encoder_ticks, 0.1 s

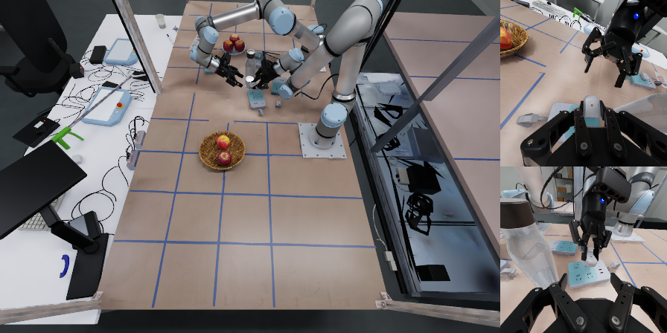R joints 110 -34 43 -41 -69 188, 467 43 136, -86 6 -51, 2 100 7, 88. L joints -124 -102 -141 16 110 -47, 400 53 124, 71 -6 -70, 22 -93 30, 36. Camera 445 1128 1024, -3 -49 -87, -100 -1 4
3301,1664,2532,1577,1264,4188,88,633,883,447,2228,3302,1519,36

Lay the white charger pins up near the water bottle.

3279,1676,2494,1615,1285,4182,88,642,875,439,2276,3288,1503,0
